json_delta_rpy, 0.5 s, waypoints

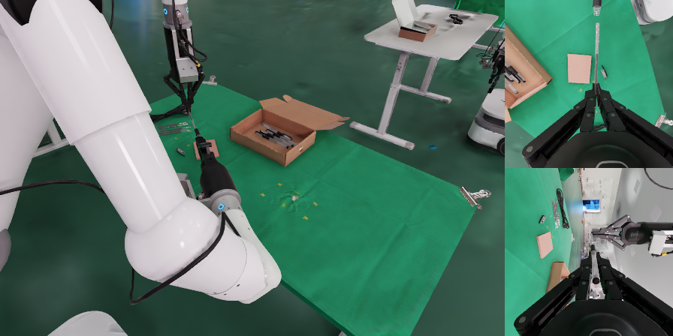R 300 -48 172, 48 88 0, 1 0 100, 8. L 386 104 182, -1 1 -100, -87 49 1, 2. Camera -136 -627 663, 58 52 -63, 67 -74 0

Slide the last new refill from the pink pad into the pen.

{"right": {"position": {"x": 3.9, "y": 8.3, "z": 2.2}, "rotation": {"roll": 0.1, "pitch": -0.1, "yaw": 0.1}, "grip": 0.00}, "left": {"position": {"x": 1.3, "y": -1.2, "z": 0.9}, "rotation": {"roll": 0.0, "pitch": -0.2, "yaw": -0.2}, "grip": 0.00}}
